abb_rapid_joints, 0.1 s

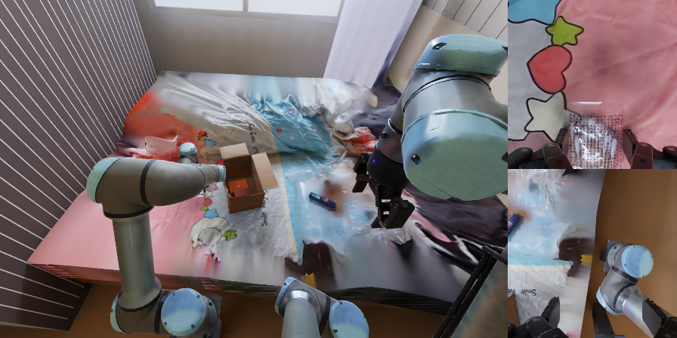R joints 68 -121 71 -41 -94 -120, 171 -189 593, -4 -7 -100, -99 -14 5, 87. L joints 90 -58 103 -134 -91 -10, 588 375 9, -3 -1 -100, -20 98 0, 60. Camera -87 53 987, 66 2 -75, 7 -100 3
T_ROB_R: MoveAbsJ [67.8,-120.7,71.2,-40.8,-94.4,-119.8], vmax, fine, tool0;
T_ROB_R: g_MoveTo 87.4;
T_ROB_L: MoveAbsJ [90.3,-58.2,103.5,-133.9,-90.9,-10.3], vmax, fine, tool0;
T_ROB_L: g_MoveTo 59.9;

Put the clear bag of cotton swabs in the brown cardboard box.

T_ROB_R: g_MoveTo 87.6;
T_ROB_L: MoveAbsJ [90.2,-58.4,103.5,-133.7,-90.5,-10.2], vmax, fine, tool0;
T_ROB_L: g_MoveTo 20.0;
